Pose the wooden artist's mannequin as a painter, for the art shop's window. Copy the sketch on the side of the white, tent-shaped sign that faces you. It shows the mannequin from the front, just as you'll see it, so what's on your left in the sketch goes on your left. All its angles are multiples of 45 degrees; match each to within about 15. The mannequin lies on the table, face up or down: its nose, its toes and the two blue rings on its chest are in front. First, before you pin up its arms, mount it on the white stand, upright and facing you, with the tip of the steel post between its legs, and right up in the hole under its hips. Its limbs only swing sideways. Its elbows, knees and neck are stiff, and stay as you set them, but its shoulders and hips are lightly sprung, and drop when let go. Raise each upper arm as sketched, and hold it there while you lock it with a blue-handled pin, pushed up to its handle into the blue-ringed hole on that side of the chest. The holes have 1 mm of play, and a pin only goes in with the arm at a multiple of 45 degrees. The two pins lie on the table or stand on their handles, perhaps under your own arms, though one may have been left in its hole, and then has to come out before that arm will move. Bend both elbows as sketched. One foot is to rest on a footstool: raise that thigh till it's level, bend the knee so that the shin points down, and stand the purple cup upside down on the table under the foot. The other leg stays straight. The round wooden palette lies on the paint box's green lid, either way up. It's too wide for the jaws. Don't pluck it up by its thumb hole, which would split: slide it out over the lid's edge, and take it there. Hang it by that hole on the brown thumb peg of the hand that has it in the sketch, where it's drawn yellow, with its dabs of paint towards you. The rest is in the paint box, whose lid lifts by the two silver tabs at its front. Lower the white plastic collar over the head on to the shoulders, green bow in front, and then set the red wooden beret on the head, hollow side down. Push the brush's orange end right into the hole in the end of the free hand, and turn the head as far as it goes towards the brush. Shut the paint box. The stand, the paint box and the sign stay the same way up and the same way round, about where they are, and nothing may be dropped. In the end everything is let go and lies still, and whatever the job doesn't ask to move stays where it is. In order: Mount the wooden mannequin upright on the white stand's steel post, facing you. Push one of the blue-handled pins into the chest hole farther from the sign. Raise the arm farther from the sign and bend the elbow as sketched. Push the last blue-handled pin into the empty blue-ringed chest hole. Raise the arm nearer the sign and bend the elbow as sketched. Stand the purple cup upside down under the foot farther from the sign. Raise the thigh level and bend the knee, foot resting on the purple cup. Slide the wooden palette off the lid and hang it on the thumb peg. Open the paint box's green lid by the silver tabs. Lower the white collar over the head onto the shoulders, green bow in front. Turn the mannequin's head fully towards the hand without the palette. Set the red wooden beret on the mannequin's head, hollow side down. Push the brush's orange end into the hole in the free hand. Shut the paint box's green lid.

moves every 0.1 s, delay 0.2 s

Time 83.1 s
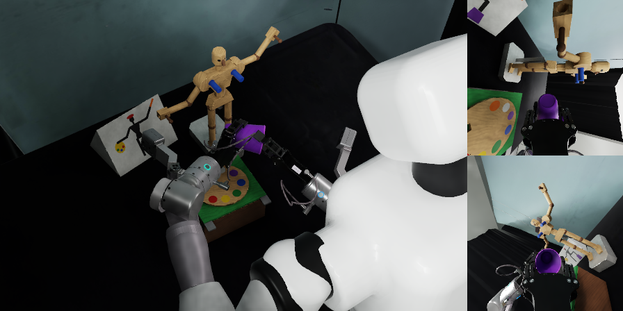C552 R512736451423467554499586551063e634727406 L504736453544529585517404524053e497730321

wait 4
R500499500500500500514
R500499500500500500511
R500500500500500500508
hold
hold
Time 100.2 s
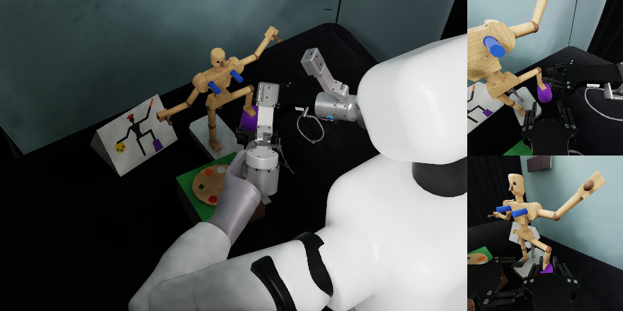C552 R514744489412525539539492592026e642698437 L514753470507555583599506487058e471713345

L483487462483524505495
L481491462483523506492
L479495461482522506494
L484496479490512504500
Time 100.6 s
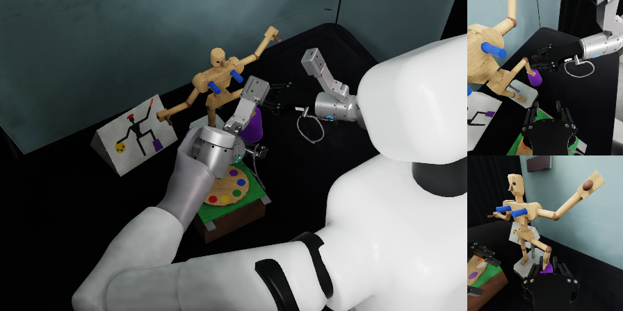C552 R514744489412525539539492592026e643698437 L511749453532574559586503450049e455696340

L489496498498502503500
hold
hold
hold
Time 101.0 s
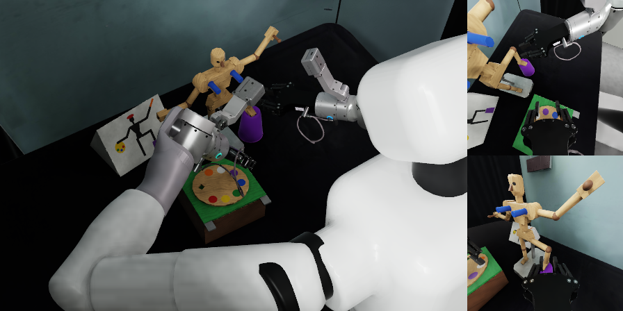C552 R514744489412525539539493592026e643698437 L506748445536582544578499437045e451686341

hold
L500510503
L501521505
L502522503
L500518500
L500509500
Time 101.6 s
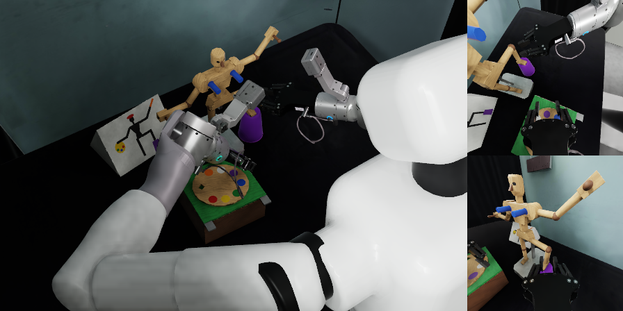C552 R514744489411525539539493592026e642699437 L506752446536582544578500437045e452687342

L500504500
L497500497
L494500493
L491500488
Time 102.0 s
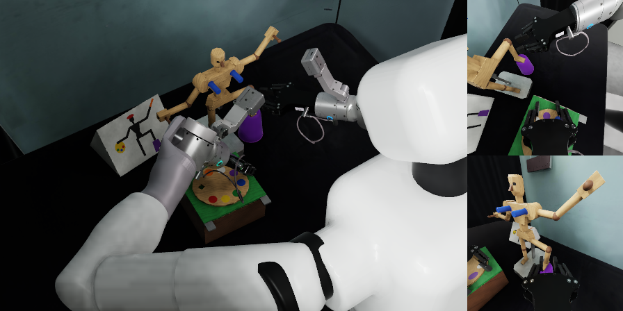C552 R514744489411525539539493592026e642699437 L506756446536582544578499437045e452688342

L490500485
L488501484
L488502484
L488502483
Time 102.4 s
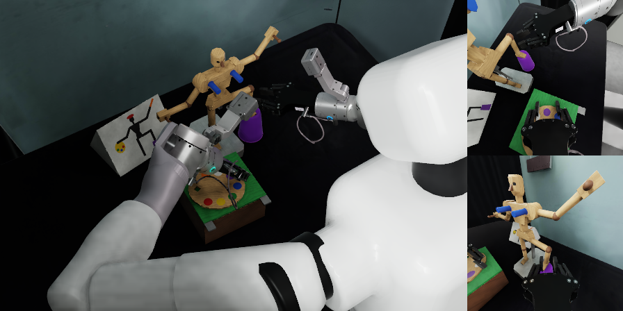C552 R514744489411525539539493592026e642699437 L503755442536582544578500437045e451686337

L489501483
L489501484
L489501485
L493501490
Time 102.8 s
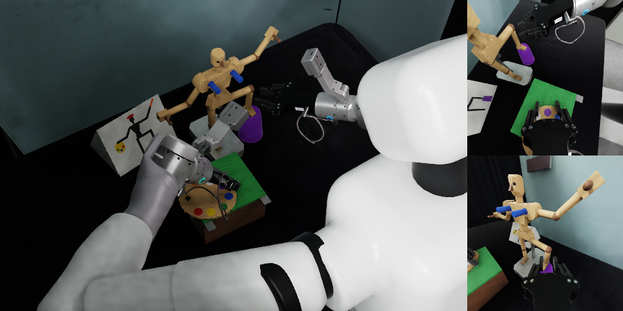C552 R514744489411525539539493592026e642699437 L498755435536582544578500437045e449684330

L498501495
hold
L502489501
L503476503
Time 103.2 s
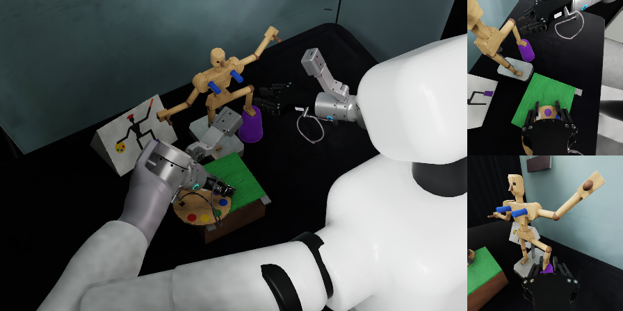C552 R514744489411525539539493592026e642699437 L495756432536582544578500437045e449682327

L502480505
L500492503
hold
hold
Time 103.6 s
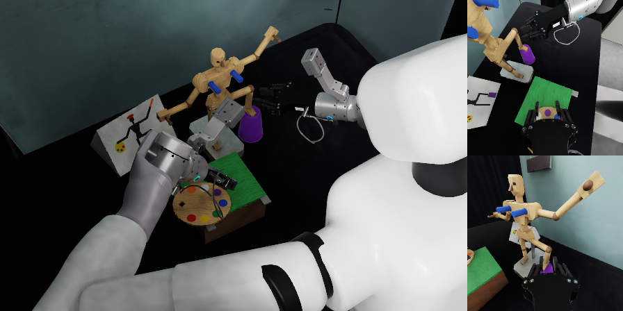C552 R514744489411525539539493592026e642699437 L496750433536582544578499437045e448681326

L495490480498494489500
L490480460495487478500
L481481455494484475500
L482485457495485474500
L481491462495484474494
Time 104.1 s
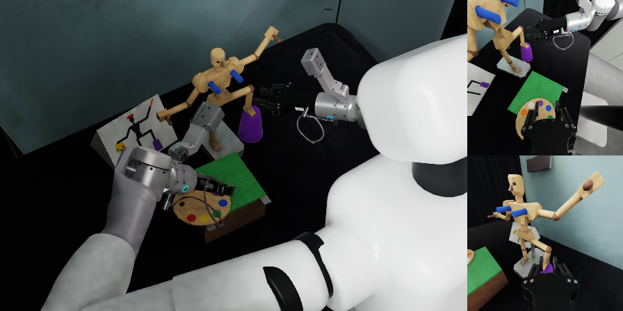C552 R514744489411525539539493592026e642699437 L495744423548575545582479447045e449677315

L481495467494484475494
L482501473495484474494
L483505476495484474500
L483511480495484474500
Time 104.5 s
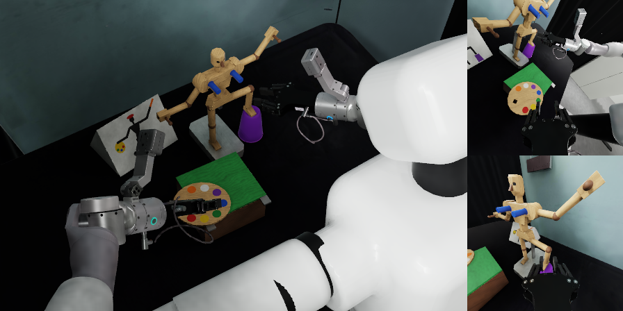C552 R514744489411525539539493592026e642699437 L489739409564555553576444467040e452669299

L484513484496484474500
L484518489497484474500
L486521494497484474500
L487526498497484474494
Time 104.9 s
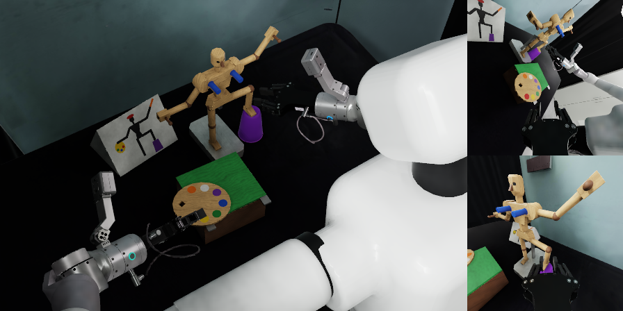C552 R514744489411525539539493592026e642699437 L482741403568531567553417485038e454669297

L487528501498484474494
L488531504499483474494
L488532506499483474500
L495522502498491485500
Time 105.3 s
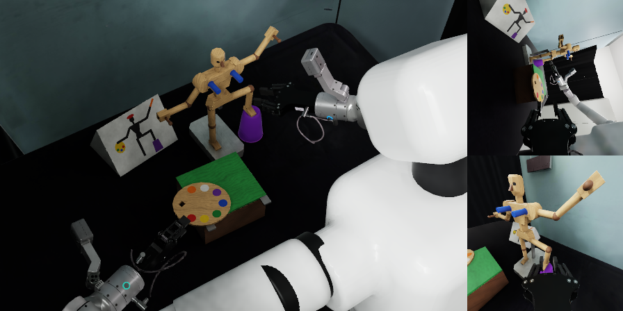C552 R514744489411525539539493592026e642699437 L475748404557507582519402495033e453678301

L501510499498499496500
hold
hold
hold
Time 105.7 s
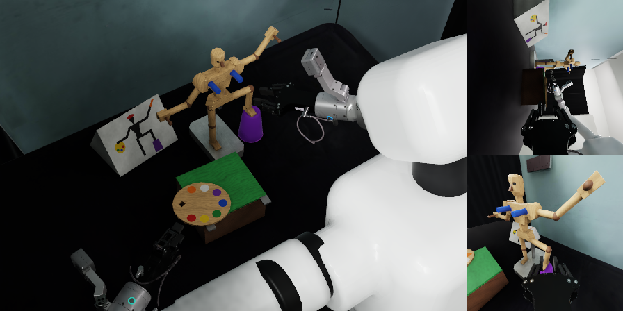C552 R514744489411525539539493592026e642699437 L473755405548499588501400498031e454686305

hold
L502501506
L505503512501499500500
L507501515
L506500513
L505499511
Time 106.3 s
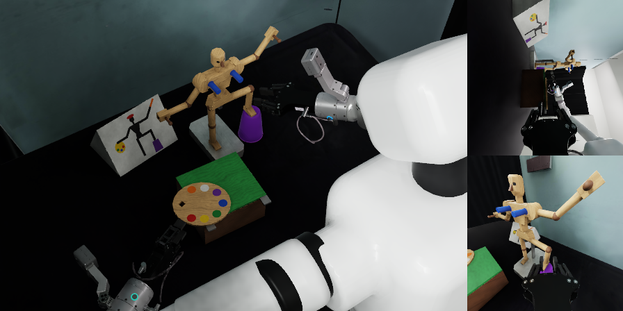C552 R514744489411525539539493592026e642699437 L474756408548498588501400498031e454687307

L504499509
L504499507
L503499507
L503499507
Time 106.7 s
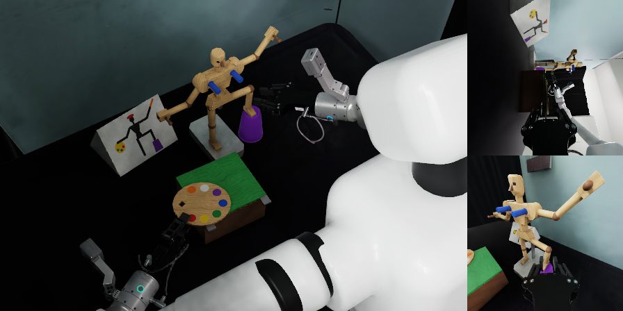C552 R514744489411525539539493592026e642699437 L476756412548498588501400498031e455689308

L504499508
L503500506
L501499503
hold
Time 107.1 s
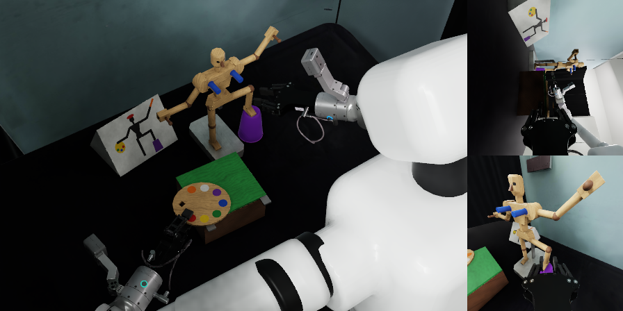C552 R514744489411525539539493592026e642699437 L478756414548498588501400497031e455690309

L499500500500500501469
L499500500500500501469
L499500500500500500481
hold
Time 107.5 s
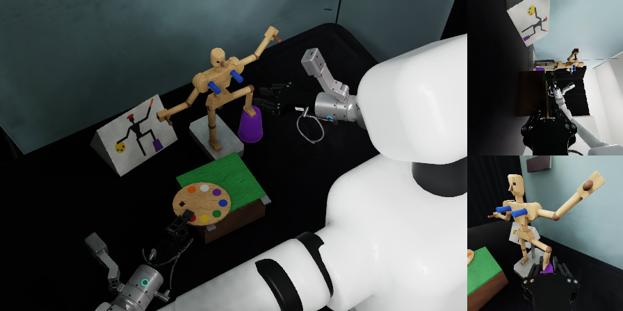C552 R514744489411525539539493592026e642699437 L478756414548498588501400497012e455690309

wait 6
L499489502501501503496
L498477504502503505496
L495473513508508513496
L492477519512512520496
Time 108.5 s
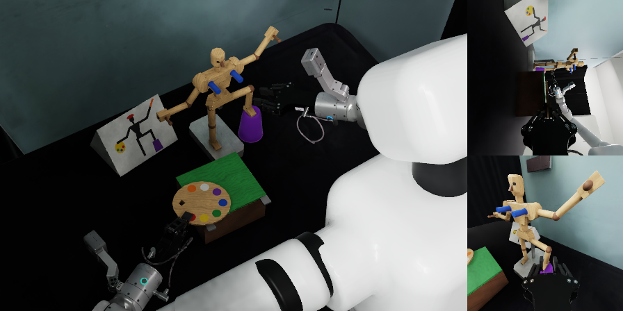C552 R514744489411525539539493592026e642699437 L477754415549499587504400497005e454689309

L488478524514513522496
L488479524514513523496
L489479524514513523496
L489479523514513522496
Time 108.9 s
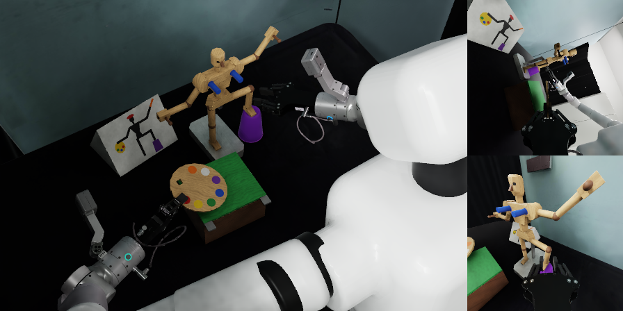C552 R514744489411525539539493592026e642699437 L475746421564502577529407479005e452687313

L490480523514513523496
L491481522514512524496
L492482521514512524496
L493483519513511524496
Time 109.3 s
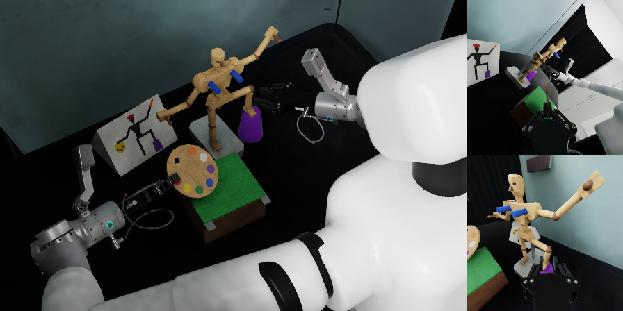C552 R514744489411525539539493592026e642699437 L472739429576513564551427454005e451687323

L495485518513510524496
L497487516513510524496
L499489514513509525496
L500490513513508526496
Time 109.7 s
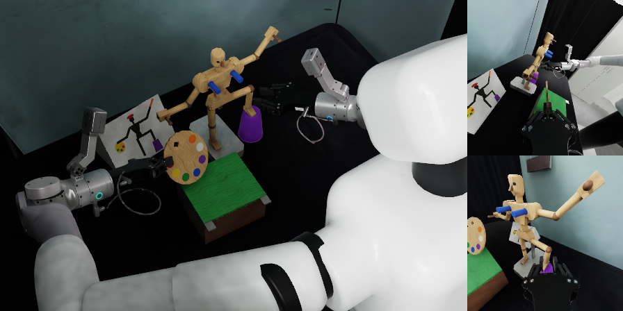C552 R514744489411525539539493592026e642699437 L469735436577530556563459434005e449683329

L499492512512508525496
L498492514511508523496
L495494515507505514496
L493495516504503506496
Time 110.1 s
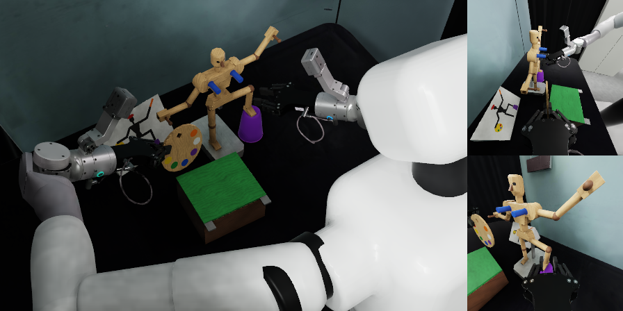C552 R514744489411525539539493592026e642699437 L468732441569548554563496423005e448679330

L494499509
L498499503
hold
hold
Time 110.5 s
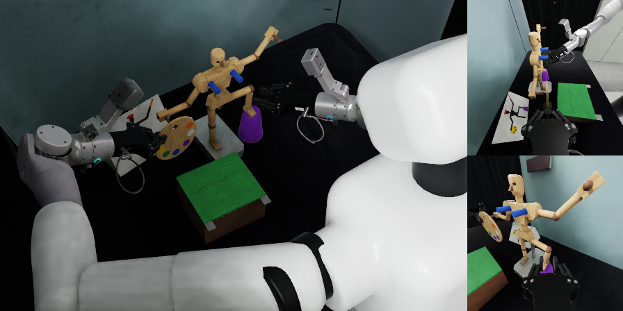C552 R514744489411525539539493592026e642699437 L466731446566552554560506421005e448678334

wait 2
L499502501501499498496
L496503502502499496496
L496503501
L498501501
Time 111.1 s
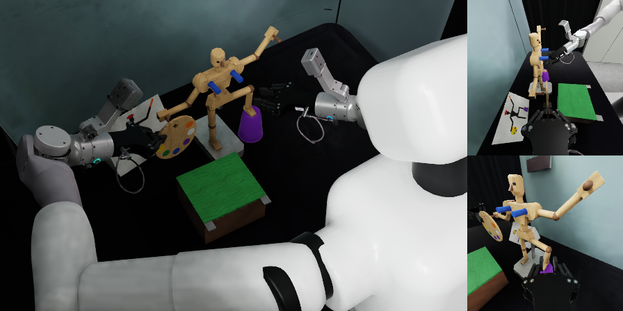C552 R514744489411525539539493592026e642699437 L465731446567550555561506421005e448678334

hold
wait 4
L498500501
L497500502
L496499505
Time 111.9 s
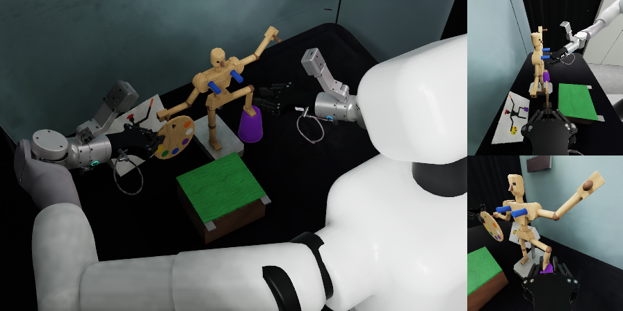C552 R514744489411525539539493592026e642699437 L464731446568549555561505421005e448679335

L495499506
L495498507
L495498507
L496499505
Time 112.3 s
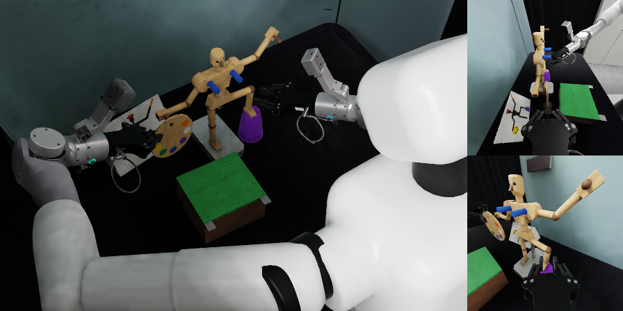C552 R514744489411525539539493592026e642699437 L463731448568549555561505421005e448679337

L497499503
L499499501
hold
hold
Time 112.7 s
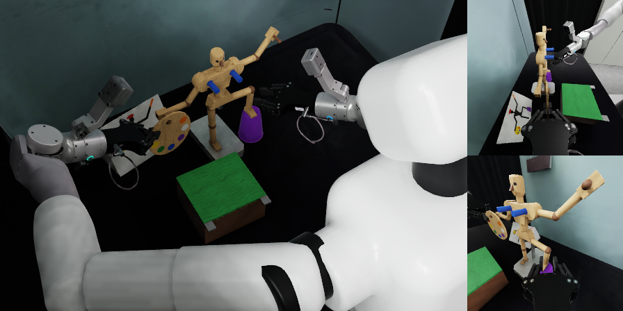C552 R514744489411525539539493592026e642699437 L462731449568549555561505421005e449680339

hold
L497499502
L495499504500502500496
L497500504
L498500503
hold
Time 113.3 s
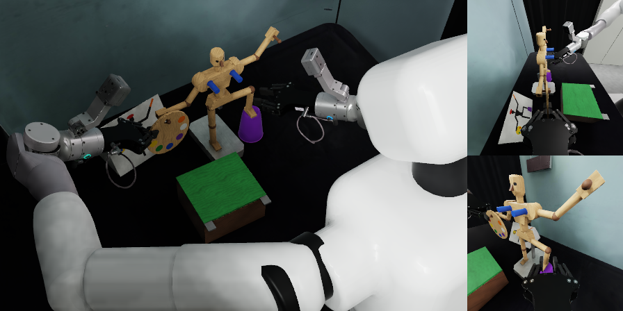C552 R514744489411525539539493592026e642699437 L461731450569548554560505420005e449680341

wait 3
L501501500
L500502500
L500502500500500500516
L500502500499500500516
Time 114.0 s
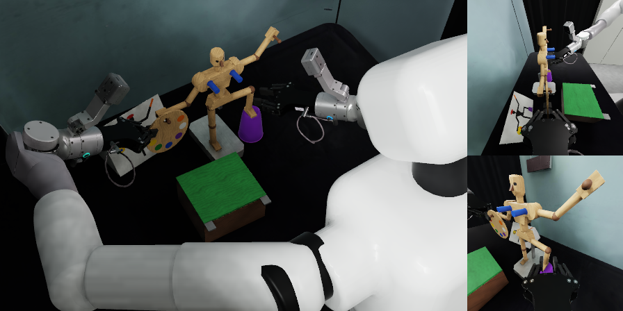C552 R514744489411525539539493592026e642699437 L461731451569548554560505420005e449680342

L501502500499500500512
hold
hold
hold
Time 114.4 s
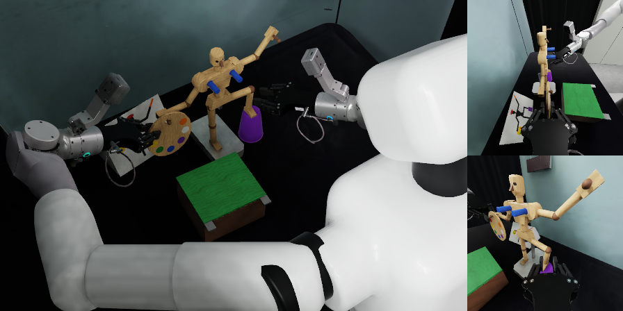C552 R514744489411525539539493592026e642699437 L461731451569549554560505420019e449680343

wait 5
L493495494
L486490489
L484493478505500505500
L486498470510499510500
L490508457514499514500
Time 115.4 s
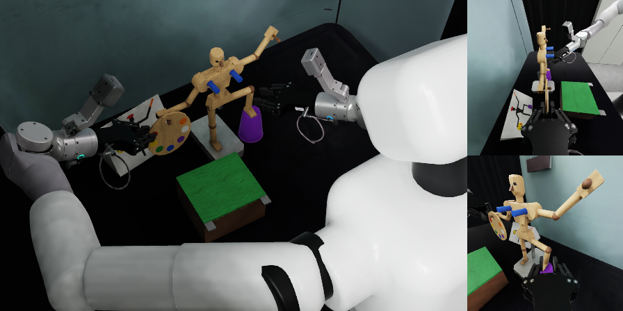C552 R514744489411525539539493592026e642699437 L458730447568549554559506420019e449679339

L494514451517499518500
L503519449517499519500
L511521449518499519500
L522524454519500519500
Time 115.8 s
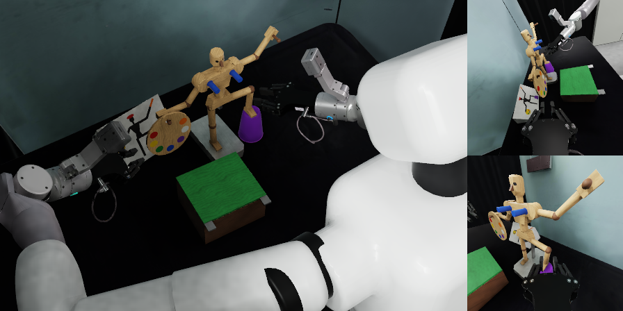C552 R514744489411525539539493592026e642699437 L453733432554550567556538426019e448675317

L530526460518500517500
L524516475510500508500
L528517478510500508500
L533519478517500515500
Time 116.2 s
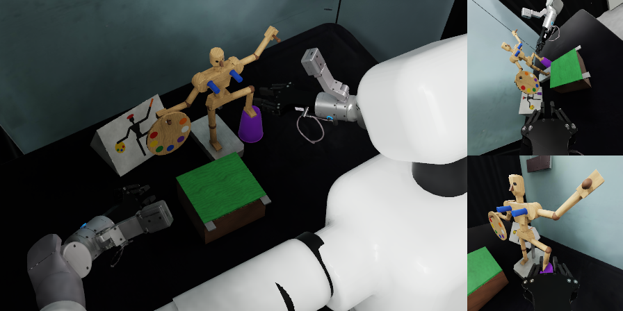C552 R514744489411525539539493592026e642699437 L460741416541543581541570442019e453669299

L546527472517501515500
L547527474516500514500
L548527478516500514505
L549527479516500513505
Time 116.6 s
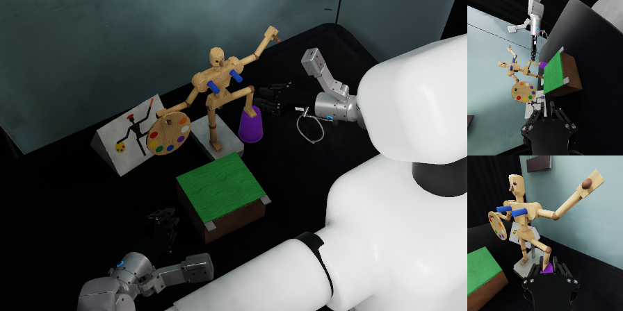C552 R514744489411525539539493592026e642699437 L473749408532530590523590462019e454670296

L531517487508501506500
L512509494
hold
hold
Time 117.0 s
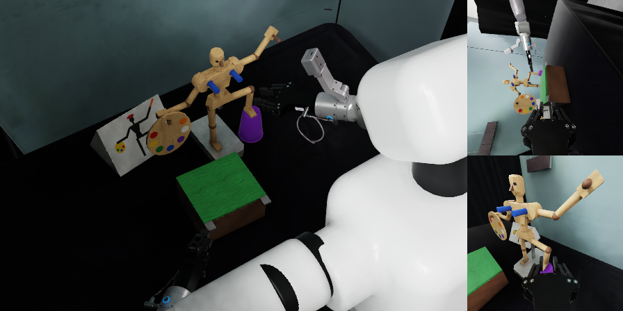C552 R514744489411525539539493592026e642699437 L488756402529518594510597478023e454678299

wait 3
L504503510
L508505519500499501500
L508503519
L506501515
L502500508500500500489
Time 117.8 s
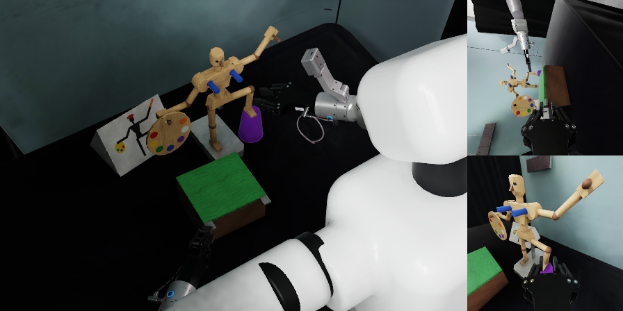C552 R514744489411525539539493592026e642699437 L490758406528519594509597478023e454680301

L500499503500500500489
L499499501500500500493
hold
hold
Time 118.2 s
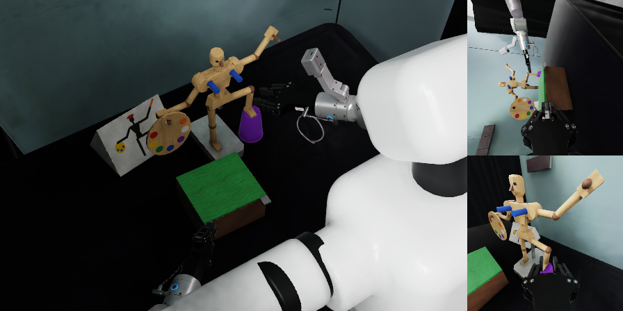C552 R514744489411525539539493592026e642699437 L491758409528519594509597478014e454681302

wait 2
L499484502493500496500
L498469503485500491500
L496458508484500491500
L494457512485500491500
L492458516485500491500
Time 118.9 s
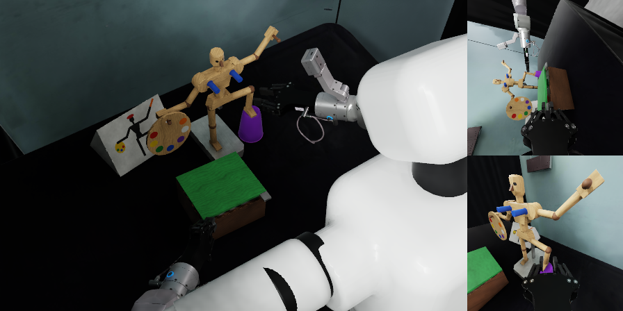C552 R514744489411525539539493592026e642699437 L490752409531532590518591462013e454673298

L490460519485500492500
L488462523485500492500
L486464525485500492500
L484468529485500492500
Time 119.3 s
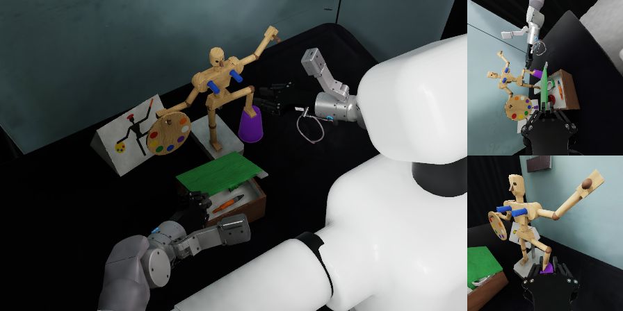C552 R514744489411525539539493592026e642699437 L487739414536550579531574440013e455665293

L483471531485500492500
L481475534485500491500
L480478536485500491500
L479484537485499491500
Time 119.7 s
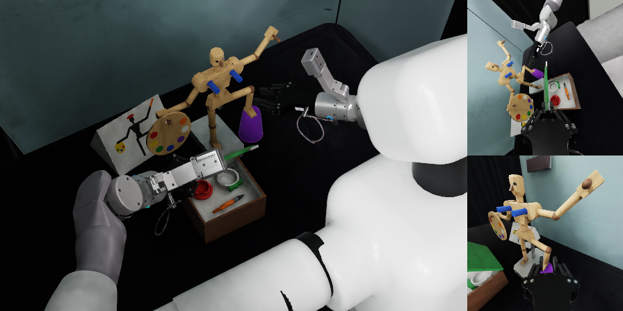C552 R514744489411525539539493592026e642699437 L482728424545563564539550423013e452669302

L480487538484499491500
L480493538483499491500
L480495539484499490500
L488498524491499494511
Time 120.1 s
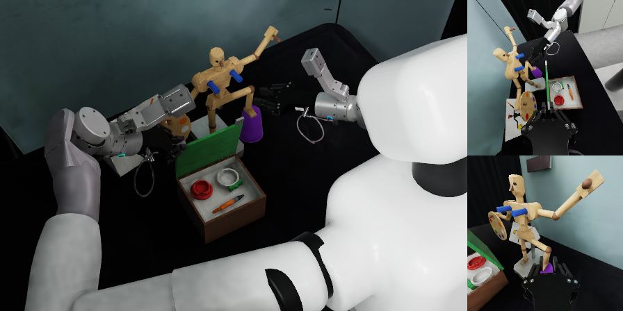C552 R514744489411525539539493592026e642699437 L475723437554570546544523413013e447675323

L495499510498499499511
L499501501500500500507
hold
hold
